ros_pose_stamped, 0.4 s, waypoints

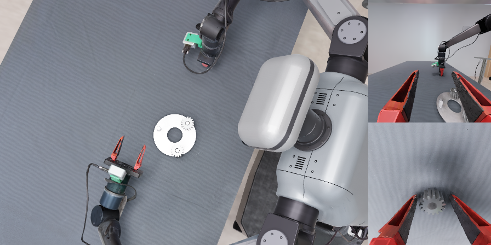R 326 -236 19, 1 0 -100, -2 -100 0, 59. L 428 139 168, -2 -97 26, -100 2 0, 59. Camera 237 226 1376, 6 -16 -98, -93 -37 0
right_pose: {position: {x: 0.3262, y: -0.2361, z: 0.0195}, orientation: {x: -1.000, y: 0.012, z: -0.003, w: 0.000}}
right_gripper: {position: 0.0587}
left_pose: {position: {x: 0.4281, y: 0.1393, z: 0.1677}, orientation: {x: 0.425, y: -0.434, z: 0.555, w: 0.568}}
left_gripper: {position: 0.0589}

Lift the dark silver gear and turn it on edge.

right_pose: {position: {x: 0.3245, y: -0.2334, z: 0.0180}, orientation: {x: -1.000, y: 0.006, z: -0.003, w: 0.003}}
right_gripper: {position: 0.0602}
left_pose: {position: {x: 0.4282, y: 0.1393, z: 0.1677}, orientation: {x: 0.426, y: -0.434, z: 0.555, w: 0.568}}
left_gripper: {position: 0.0595}
